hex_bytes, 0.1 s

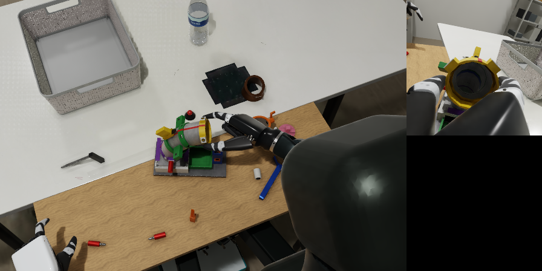R 4 935 522, -99 16 1, -3 -27 96, 62, tips -19 31 218, -12 107 212, -21 60 145, -42 70 137, -64 81 133. L -339 995 289, 22 44 87, -76 -49 44, 66, tips 22 72 187, 15 156 183, 26 99 132, 45 106 120, 66 117 112. Camera 1107, 0 88 48, 100 0 0

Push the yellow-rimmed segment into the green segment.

80A80B7F07F57FD803D608008008008008008008008008008008008008008008008008008008008008004E4800800800800800800800800800800800800800800800
